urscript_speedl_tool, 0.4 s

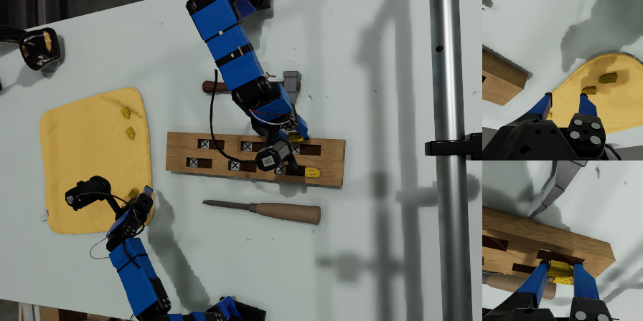R -155 627 38, 15 91 -38, 95 -2 32, 27. L -486 632 -86, -32 85 41, -76 3 -65, 37. Camera 699, -38 93 -1, 93 38 0

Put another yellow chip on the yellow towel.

speedl(in_tool([0.073, -0.119, -0.047, 0.19, -0.09, 0.42]), a=5) # right
rq_move(255) # right
speedl(in_tool([0.057, -0.122, -0.055, 0.22, 0.07, 0.38]), a=5) # left
rq_move(160) # left
